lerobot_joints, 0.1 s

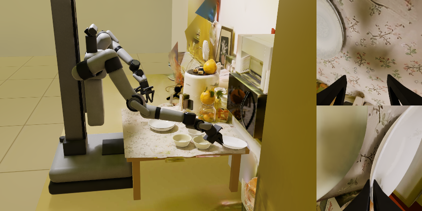R joints -24 9 17 -59 -96 -31 -37, 653 -313 42, 64 4 -77, 72 30 62, 3. L joints -54 85 -80 -130 -44 -10 -37, 319 186 125, 25 -23 -94, -48 81 -32, 53. Camera 104 -1805 825, 13 93 -34, 99 -14 0
{"right_j1.pos": -23.7, "right_j2.pos": 9.0, "right_j3.pos": 16.7, "right_j4.pos": -59.4, "right_j5.pos": -96.3, "right_j6.pos": -31.1, "right_j7.pos": -37.4, "right_grip.pos": 4, "left_j1.pos": -53.7, "left_j2.pos": 85.0, "left_j3.pos": -79.8, "left_j4.pos": -130.1, "left_j5.pos": -44.1, "left_j6.pos": -9.5, "left_j7.pos": -37.0, "left_grip.pos": 59}

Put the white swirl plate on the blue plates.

{"right_j1.pos": -14.9, "right_j2.pos": 8.4, "right_j3.pos": 20.3, "right_j4.pos": -75.3, "right_j5.pos": -92.1, "right_j6.pos": -33.6, "right_j7.pos": -40.7, "right_grip.pos": 0, "left_j1.pos": -53.7, "left_j2.pos": 85.0, "left_j3.pos": -79.8, "left_j4.pos": -130.1, "left_j5.pos": -44.1, "left_j6.pos": -9.5, "left_j7.pos": -37.0, "left_grip.pos": 60}
